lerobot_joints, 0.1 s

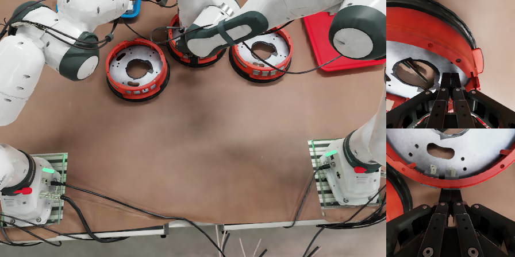R joints 48 29 3 -110 -3 138 63, 386 -34 63, 0 0 -100, -16 -99 0, 0. L joints -46 61 9 -59 -38 126 -92, 568 -72 48, -11 -39 -92, 94 -33 3, 0. Camera -249 8 1085, 34 -2 -94, -7 -100 0
{"right_j1.pos": 48.1, "right_j2.pos": 28.6, "right_j3.pos": 3.4, "right_j4.pos": -110.1, "right_j5.pos": -3.1, "right_j6.pos": 137.9, "right_j7.pos": 63.0, "right_grip.pos": 0, "left_j1.pos": -45.6, "left_j2.pos": 61.1, "left_j3.pos": 9.0, "left_j4.pos": -59.5, "left_j5.pos": -38.0, "left_j6.pos": 126.3, "left_j7.pos": -92.0, "left_grip.pos": 0}

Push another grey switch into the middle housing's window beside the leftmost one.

{"right_j1.pos": 48.8, "right_j2.pos": 26.3, "right_j3.pos": 3.8, "right_j4.pos": -112.2, "right_j5.pos": -3.3, "right_j6.pos": 137.8, "right_j7.pos": 64.4, "right_grip.pos": 0, "left_j1.pos": -45.4, "left_j2.pos": 62.4, "left_j3.pos": 8.5, "left_j4.pos": -60.8, "left_j5.pos": -38.5, "left_j6.pos": 127.3, "left_j7.pos": -90.5, "left_grip.pos": 0}
